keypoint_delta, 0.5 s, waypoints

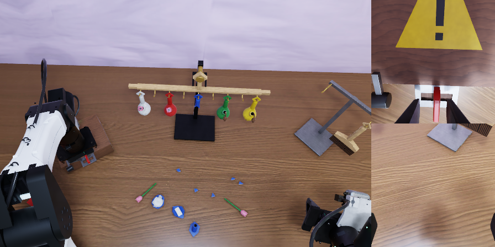R 360 666 131, 16 63 76, 98 0 -21, 96. L -290 763 300, -2 100 1, 86 2 51, 26. Camera 849, 2 88 47, 100 -2 0

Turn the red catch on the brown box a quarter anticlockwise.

R500500500500500500500500500 L502507497485500481529501508
